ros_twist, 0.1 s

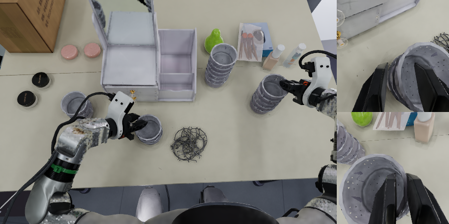R 400 -253 116, 68 33 -65, 18 -94 -29, 11. L 287 150 72, 46 -59 -66, -57 -77 30, 29. Camera 70 62 694, 37 2 -93, 5 -100 0

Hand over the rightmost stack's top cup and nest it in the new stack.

right_twist: {linear: {x: 0.000, y: 0.000, z: 0.000}, angular: {x: 0.02, y: 0.00, z: 0.01}}
right_gripper: {position: 0.000}
left_twist: {linear: {x: -0.003, y: 0.036, z: 0.104}, angular: {x: -0.04, y: -0.01, z: 0.00}}
left_gripper: {position: 0.030}
